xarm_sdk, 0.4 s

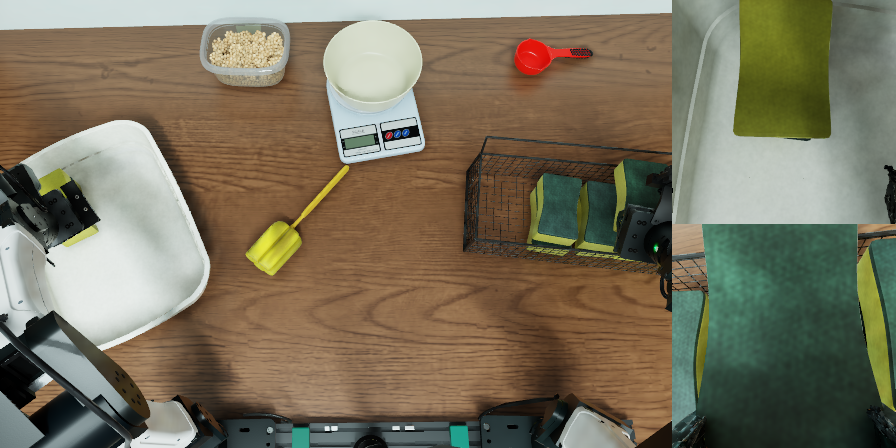R 295 -382 141, 61 -11 -78, -19 -98 -1, 51. L 314 480 133, 41 27 -87, 55 -84 0, 90. Camera 17 26 915, 34 3 -94, -1 -100 -4
right.set_servo_cartesian([295.3, -381.7, 141.5, -179.4, -38.5, -11.4])
right.set_gripper_position(473)
left.set_servo_cartesian([313.7, 480.2, 133.2, -180.0, -29.2, 33.1])
left.set_gripper_position(831)

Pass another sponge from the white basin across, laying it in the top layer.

right.set_servo_cartesian([295.6, -382.6, 134.0, -179.6, -38.9, -11.2])
right.set_gripper_position(435)
left.set_servo_cartesian([315.5, 480.9, 123.9, -180.1, -28.6, 33.3])
left.set_gripper_position(836)
